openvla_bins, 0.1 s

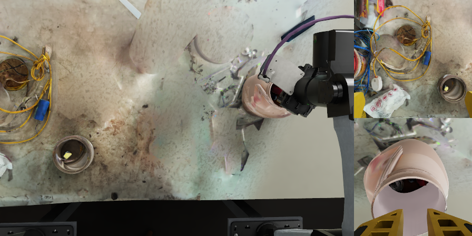R 250 -62 707, -8 -10 99, 51 -86 -5, 18. L -385 27 522, -5 -46 89, 100 3 7, 93. Camera 860, 8 -2 -100

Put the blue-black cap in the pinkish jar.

129 133 113 134 126 144 132 128 128 128 128 128 128 255
